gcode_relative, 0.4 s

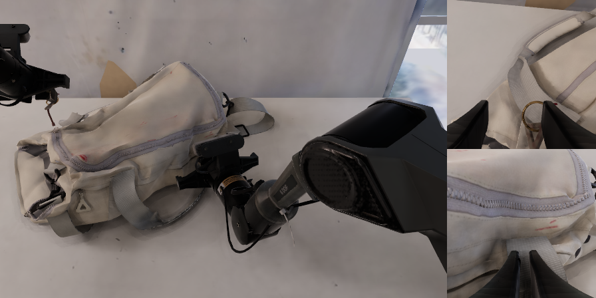R 477 19 46, 90 41 -17, 42 -91 1, 8. L 517 347 161, 63 9 -77, 9 -99 -4, 43. Camera -6 -36 471, 76 3 -65, 3 -100 -1

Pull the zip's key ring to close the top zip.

T1 G91 G1 X-6.1 Y-3.3 Z24.1 A-0.4 B0.7 C0.7 S7.6
T2 G91 G1 X-21.8 Y-1.5 Z28.5 A0.0 B0.0 C0.0 S43.8
